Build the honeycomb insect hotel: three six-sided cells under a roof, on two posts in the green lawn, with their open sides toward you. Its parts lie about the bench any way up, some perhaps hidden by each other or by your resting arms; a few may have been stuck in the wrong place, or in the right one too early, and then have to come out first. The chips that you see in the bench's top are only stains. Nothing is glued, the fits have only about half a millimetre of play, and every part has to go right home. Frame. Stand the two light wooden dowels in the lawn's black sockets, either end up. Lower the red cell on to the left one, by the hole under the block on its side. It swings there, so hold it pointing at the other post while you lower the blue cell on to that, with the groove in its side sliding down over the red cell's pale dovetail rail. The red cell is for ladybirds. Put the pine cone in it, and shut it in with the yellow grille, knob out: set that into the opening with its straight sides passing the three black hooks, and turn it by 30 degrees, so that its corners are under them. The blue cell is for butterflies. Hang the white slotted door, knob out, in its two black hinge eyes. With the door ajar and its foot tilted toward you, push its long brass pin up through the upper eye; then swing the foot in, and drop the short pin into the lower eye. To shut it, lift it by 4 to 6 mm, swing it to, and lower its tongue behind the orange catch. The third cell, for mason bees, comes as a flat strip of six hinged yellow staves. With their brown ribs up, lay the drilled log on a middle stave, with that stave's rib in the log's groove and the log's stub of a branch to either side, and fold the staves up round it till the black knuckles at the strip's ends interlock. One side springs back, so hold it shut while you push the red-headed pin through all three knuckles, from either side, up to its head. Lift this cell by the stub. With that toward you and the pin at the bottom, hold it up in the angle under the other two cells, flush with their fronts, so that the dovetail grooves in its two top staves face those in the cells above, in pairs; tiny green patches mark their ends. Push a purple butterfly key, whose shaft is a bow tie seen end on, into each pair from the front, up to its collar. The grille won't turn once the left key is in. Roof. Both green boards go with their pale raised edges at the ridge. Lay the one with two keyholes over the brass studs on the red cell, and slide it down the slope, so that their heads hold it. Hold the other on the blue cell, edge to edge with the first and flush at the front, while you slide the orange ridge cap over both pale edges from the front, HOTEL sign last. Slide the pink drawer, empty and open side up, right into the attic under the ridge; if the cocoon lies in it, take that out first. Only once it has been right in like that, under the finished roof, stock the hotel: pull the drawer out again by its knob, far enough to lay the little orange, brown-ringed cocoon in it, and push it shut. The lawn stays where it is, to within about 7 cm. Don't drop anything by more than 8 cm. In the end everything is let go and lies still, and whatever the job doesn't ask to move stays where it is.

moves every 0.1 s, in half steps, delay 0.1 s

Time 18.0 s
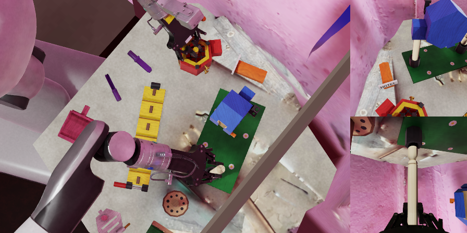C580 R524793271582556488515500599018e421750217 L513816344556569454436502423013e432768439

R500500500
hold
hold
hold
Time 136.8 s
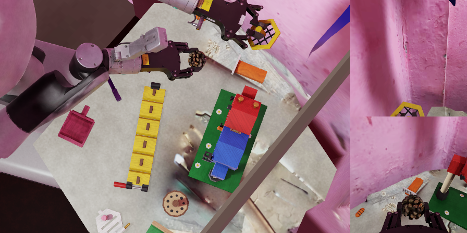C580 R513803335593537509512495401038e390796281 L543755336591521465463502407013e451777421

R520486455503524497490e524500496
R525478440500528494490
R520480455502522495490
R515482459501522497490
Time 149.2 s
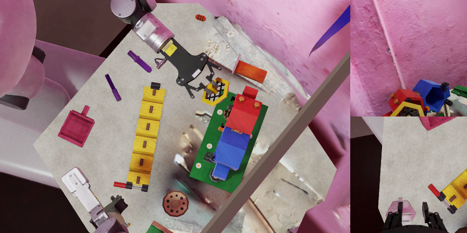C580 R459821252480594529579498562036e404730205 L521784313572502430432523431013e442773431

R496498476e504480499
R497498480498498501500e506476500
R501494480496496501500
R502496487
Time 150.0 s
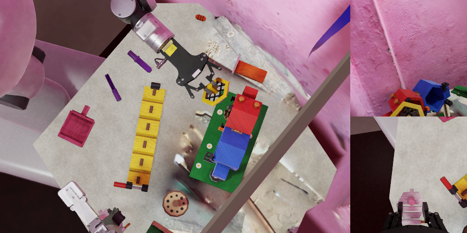C580 R457821245477594526576500565036e404727205 L521784313572502430432523431013e442773431

R506494498
R504498501
hold
hold
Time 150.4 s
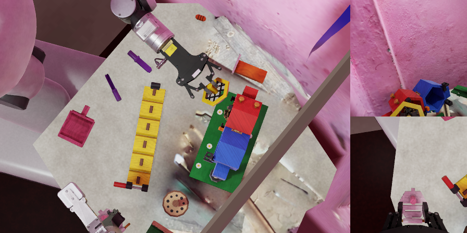C580 R457821244477594525576501565036e405724205 L521784313572502430432523431013e441774430

Le478518491
Le453532481
Le444538473
L503502503e440538468
L503502503e435540461
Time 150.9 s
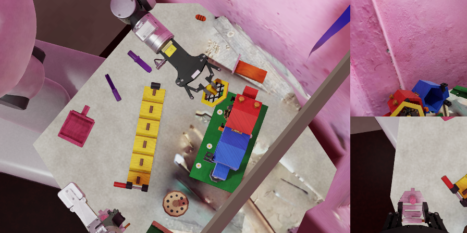C580 R457821244478594525576500565036e405724205 L520784312571502430431523431013e435778427

L505506507e429540455
L503508509e425538450
L503510509e423536445
L503510509e425534438
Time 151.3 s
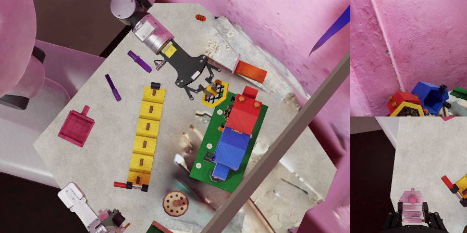C580 R457821244478594525576500565036e405724205 L520783312571501429431523431013e425784421

L504508511e425530433
L503510509e428526430
L503508508e431522425
L503510508e434518422
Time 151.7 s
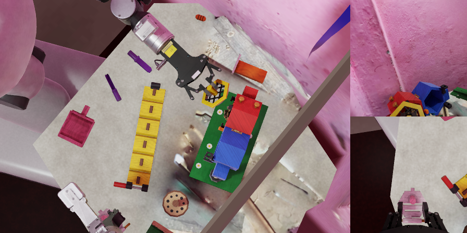C580 R457821244478594525576500565036e405724205 L520783312571501430431523431013e415789412

L501510508
L500510506
L499508503
L501504502
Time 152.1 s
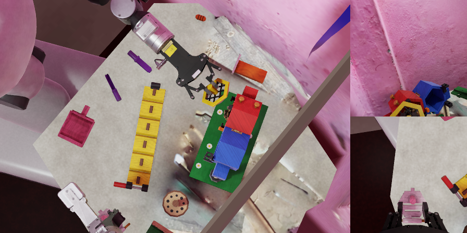C580 R457821244478594525576500565036e405724205 L521784313572502430432522430013e410790405

L501504502
hold
hold
hold
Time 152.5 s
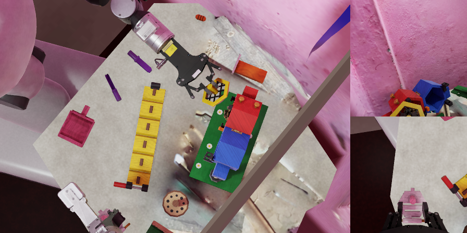C580 R457821244478594525576500565036e405724205 L521784313572502430432522431013e408791403

L497504499511504488490
L496508495520508478490
L495512493523512475490
L497508492524512472490
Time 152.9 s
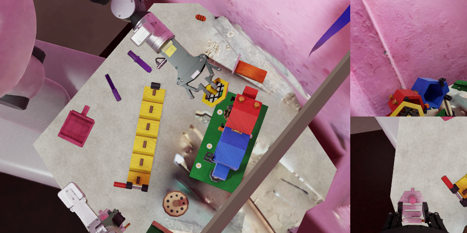C580 R457821244478594525576500565036e405724205 L520785312569501428432536436013e410790406

L498510494524512472490
L498508494522512473490
L498508494524510472490
L498508494524510472490
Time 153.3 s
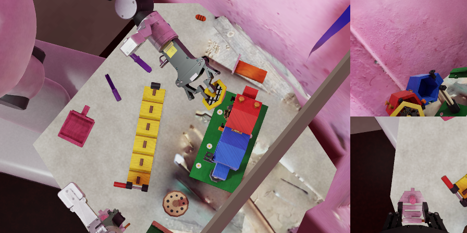C580 R457821244478594525576500565036e405724205 L519787311563501422437559449013e416789411

L498508494522512473490
L498508494522512473490
L498508494524510472490
L498508494524510472490
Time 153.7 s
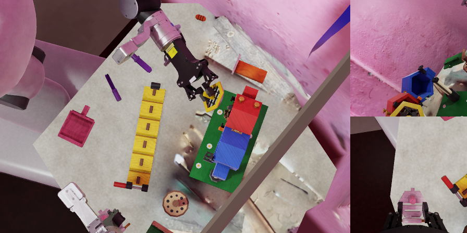C580 R457821244478594525576500565036e405724205 L518789310557502418448578466013e421787416

L498508494522512473490
L499508496522512473490
L499508496524510472490
L498508494524510472490
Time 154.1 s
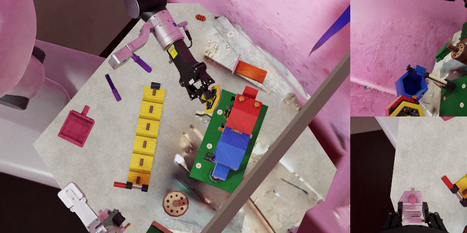C580 R457821244478594525576500565036e405724205 L517791309551506414463591484013e426785419

L498506494522512473490
L501508496522512473490
L501508496522510473490
L498508494522510473490
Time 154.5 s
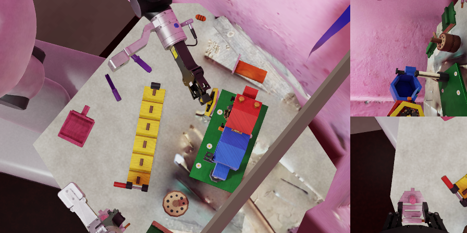C580 R457821244478594525576500565036e405724205 L517793308545511412481598502013e431783422

L498506494522512473490
L498506494522512473490
L506506494519508476490
L510504492517506481490
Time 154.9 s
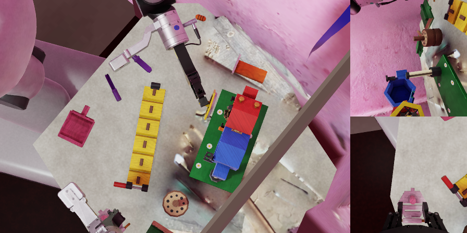C580 R457821244478594525576500565036e405724205 L516795307541517410501598519013e436780424

L514500493509504488490
L515498495
L515500495
L514498493
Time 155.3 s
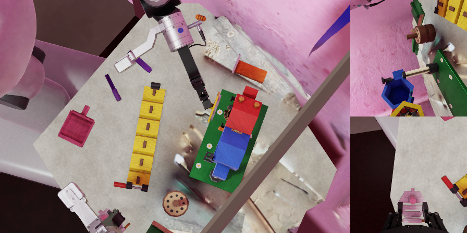C580 R457821244478594525576500565036e405724205 L519795305540519411508597524013e439780423

L513498495
L508498497
L503500497
hold
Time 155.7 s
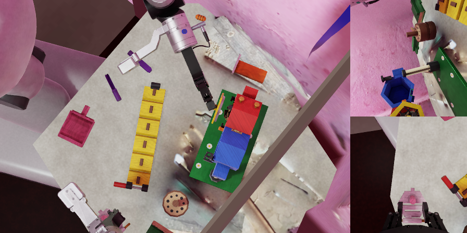C580 R457821244478594525576500565036e405724205 L520795305540519411509597524013e441780422

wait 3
L506496500501502497490
L511496500
L511496500499500496490
L509496501
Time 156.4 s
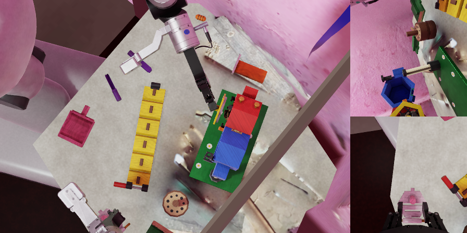C580 R457821244478594525576500565036e405724205 L522795304540519410510596524013e442780421

L509498501499502498490
L506496500
L504498501
hold
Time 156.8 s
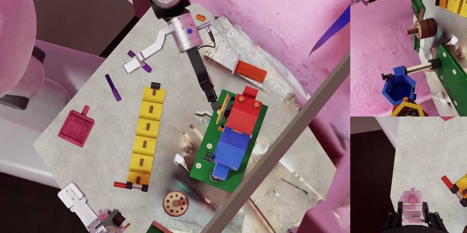C580 R457821244478594525576500565036e405724205 L523794304539518410512596524013e443780421

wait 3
L506500498
L512500498498500501490
L513498495
L513500495
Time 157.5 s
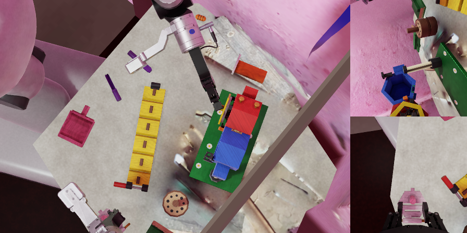C580 R457821244478594525576500565036e405724205 L524794304539517410511597523013e444780420

L513498493
L511498494
L511498494
L511500496
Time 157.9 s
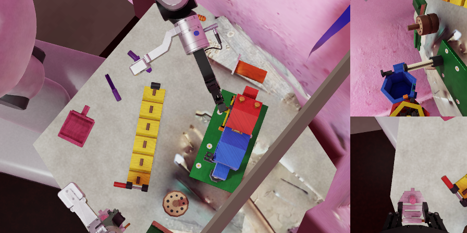C580 R457821244478594525576500565036e405724205 L527794303539517410511597523013e445781419

L508500497
L504500499
L500500500
hold
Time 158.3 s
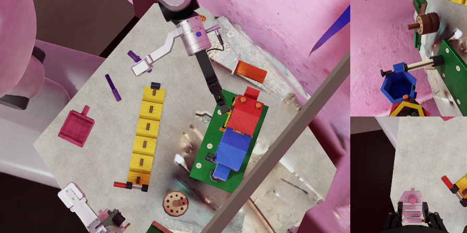C580 R457821244478594525576500565036e405724205 L528794303539517409511597523013e446781418

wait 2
L500500500509500497490
L500500500519500493490
L501500502522500490490
L501500502522500490490
L500500500522500490490
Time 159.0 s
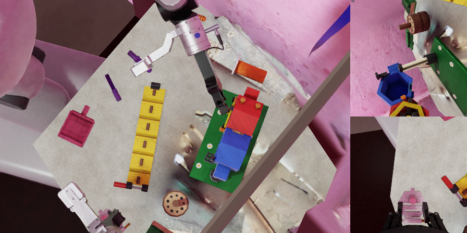C580 R457821244478594525576500565036e405724205 L527794303540526412516592535013e448780419

L500500500522500490490
L500500500523500492490
L500500500523500492490
L500500500524500489490
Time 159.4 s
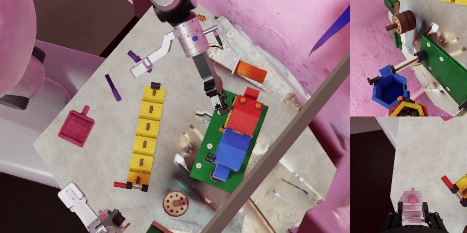C580 R457821244478594525576500565036e405724205 L528795303543537418521585549013e451778419

L500500500524500489490
L500500500522500490490
L500500500523500492490
L500500500513500495490
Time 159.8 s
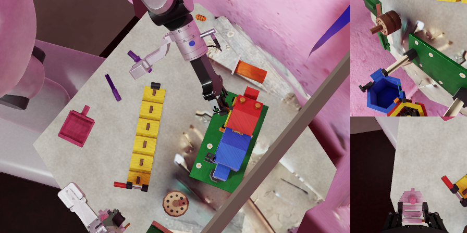C580 R457821244478594525576500565036e405724205 L528795303546548425526574563013e454777417

hold
hold
hold
R501516502 L500500500500500500515
R499534503500498500500 L500500500500500500515
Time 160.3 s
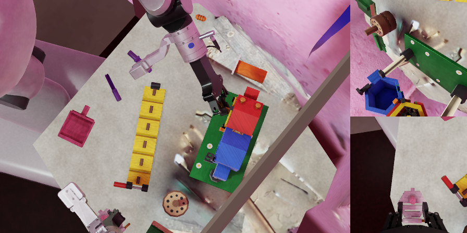C580 R458821244478594525576500565036e405725205 L528795303547550427527571565013e455776417

R494528502 L500500500500500500512
R492520503 L493492509
R497518503 L487486517
R494520502e511490502 L488488521
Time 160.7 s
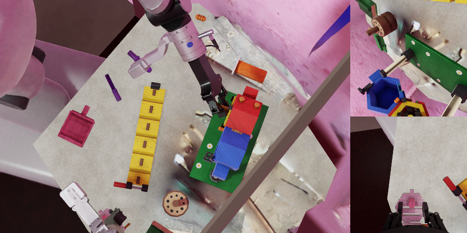C580 R458826245478594525575500566036e407726206 L527794304546550427527571565026e455776418

R496512501e510486503 L495496515
R499504498 L496496512
R500506500 L494494513
R498508501 L494494513
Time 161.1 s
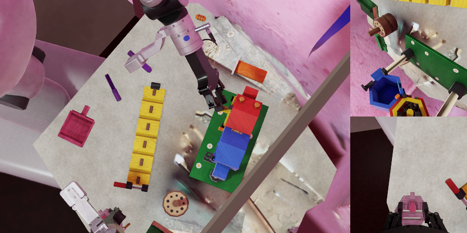C580 R457828245478594525575500566036e409725206 L525792306546550427527571565026e454775420

R496508501 L494496513
R496508501 L494494513
R496510501e507490502 L494494513
R496506501e505488502 L497498510
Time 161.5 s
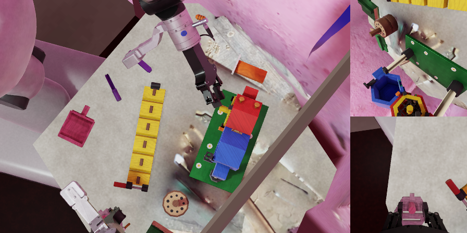C580 R457830245478594525575500566036e409725206 L524790308546550427527571565026e453774422

L499502504
R500500500501500497464
R498500501501500497464
R497500499500500500477
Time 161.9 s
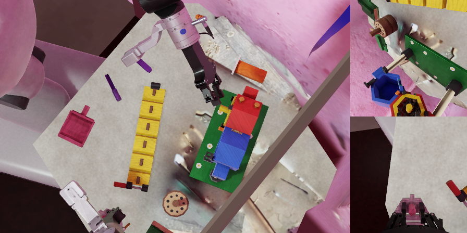C580 R457830245478594526575500566017e410724207 L523790309547550427527571565026e453774423

R500500500500500500489
R500500500500500500489
R500500500500500500489
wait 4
L501498504497496503500e494504500
L502494512488484513500e478512499
L502492523474470528500e459524498
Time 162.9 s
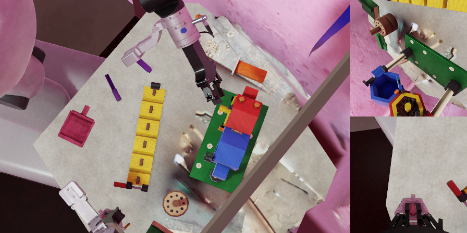C580 R456830245478594526575500566011e409724206 L524790310548549427523573565026e451775423

L500502542466456542500e437534495
L496518567464446553500e418536495
L483536584463442564500e404534494
L467554597465440570500e396526495
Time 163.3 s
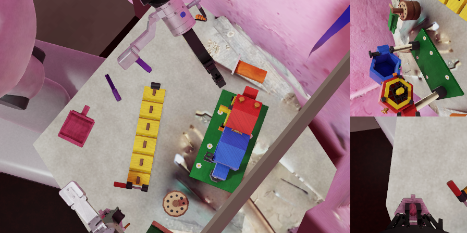C580 R456830245478594526575500566011e409724206 L524791321555550433476586545026e438780423

L451564600469442573500e392516496
L436566595472448570500e397508496
L433554581477456559500e408500497
L439542560483468547500e429496498
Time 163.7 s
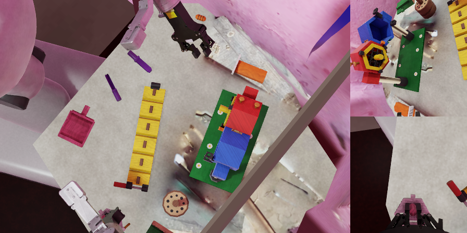C580 R456830245478594526575500566011e409724206 L514804341551564443425565506026e419784422

L461524535490482527500e457496498
L484510514497492510500e482498498
L496502501
hold
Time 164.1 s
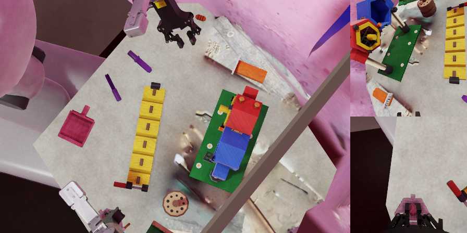C580 R456830245478594526575500566011e409724206 L507808347546569445415552493026e410783422

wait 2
R506478504501502497490
R510454511500506494490
R528458526503510484490
R540474541508514476490
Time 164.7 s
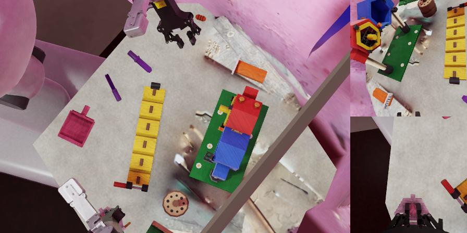C580 R458825247482595526577497564011e407722206 L507808347547569445415552493026e410783421

R545486550509516471490
R549490553508516469490
R527496535506510481490
R525496536507510483490
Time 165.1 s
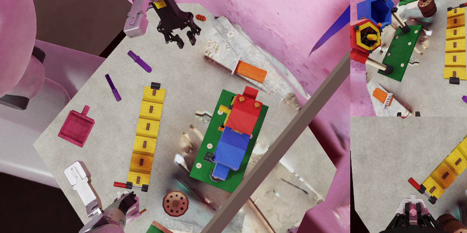C580 R468822257504595532581478554011e402722205 L507808347547569445415552493026e410783421

R542492547510516473490
R525494534507510483490
R524494532507510483490
R543488544509516471490
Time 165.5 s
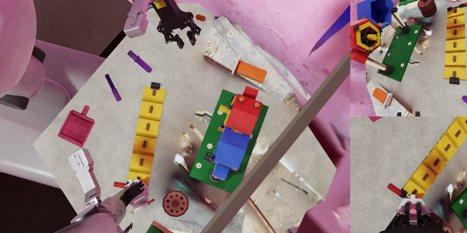C580 R475821264521591536581463545011e400724204 L507808347547569445415552493026e410783421

R522492532507510483490
R522492531507508485490
R542484540510516473490
R542480551510518469490e501526502
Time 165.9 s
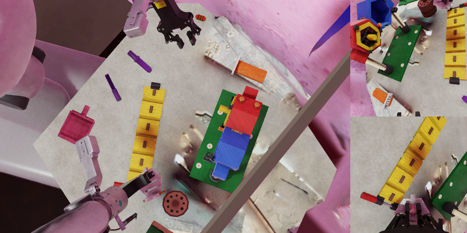C580 R483818270540584537578447534011e400726204 L507808347547569445415552493026e410783421

R540478552510516469490e507530502
R537478550511516471490
R536478549511516471490
R534474547511516471490
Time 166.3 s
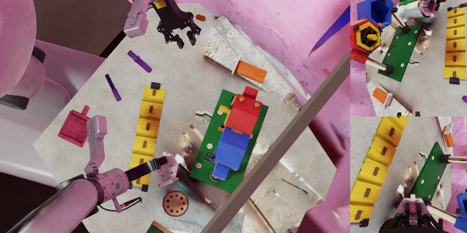C580 R493812279564568535566428520011e402731205 L507808347547569445415552493026e410783421

R531474546511516471490
R531472544511516471490
R528472543511516471490
R527470541511516471490
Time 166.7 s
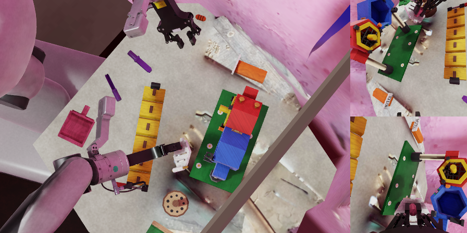C580 R502805287583548529549413507011e408738208 L507808347547569445415552493026e410783421

R526472542513516470490
R525476534512514474490e522566531
R525482527510514480490
R522488513504508488490
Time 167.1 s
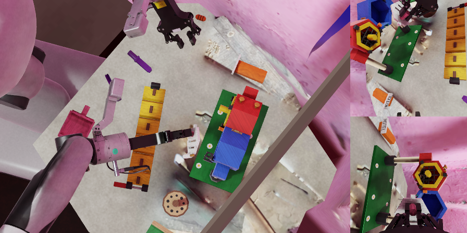C580 R508798293594527521529404495011e414748213 L507808347547569445415552493026e410783421

R513498508503502497490
R514498497
R515498499
R515496499501500497490
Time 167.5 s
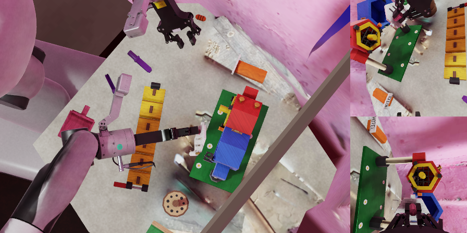C580 R512797294595524519526404493011e416752215 L507808347547569445415552493026e410783421

R514494497
R508496499
R504496501
hold
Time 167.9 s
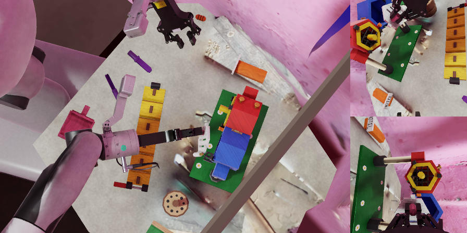C580 R514797293595523519525403493011e416752215 L507808347547569445415552493026e410783421

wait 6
R506498498499502498490
R509496497
R508498497
R507498495
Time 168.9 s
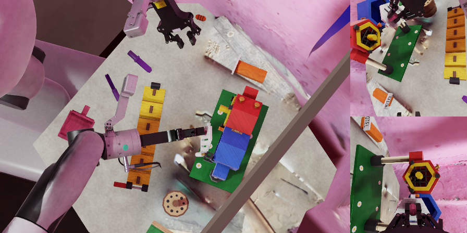C580 R515796293596522518524403492011e417752216 L507808347547569445415552493026e410783421

R507498495
R505498496
R503500497
hold
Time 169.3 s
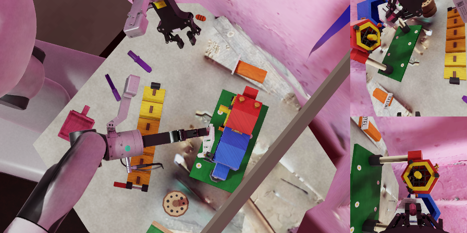C580 R516796292596522518524403492011e417752216 L507808347547569445415552493026e410783421

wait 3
R502500499499500498490
hold
R502496499497498497490
R502492499
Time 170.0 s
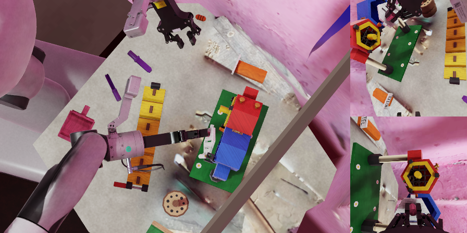C580 R517795292596521518523403493011e417752216 L507808347547569445415552493026e410783421

R504490499499500496490
R504488499
R504488499498500494490
R504484499498500494490
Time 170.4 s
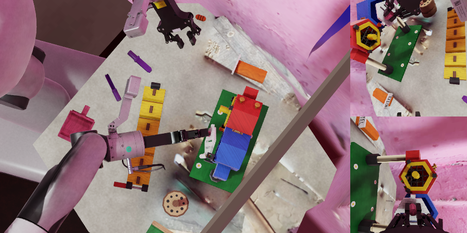C580 R517794292596520519522403494011e417751215 L507808347547569445415552493026e410783421

R506482498498500494490
R506478498497500492490
R506482498498500494490
R506486498
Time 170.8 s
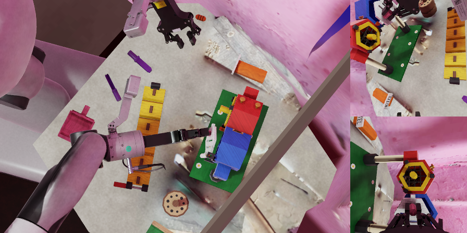C580 R517793292596519519520402495011e417751215 L507808347547569445415552493026e410783421

R503488497
R503490497
R503490497
R504492499
R500500500500500500490
R500500500
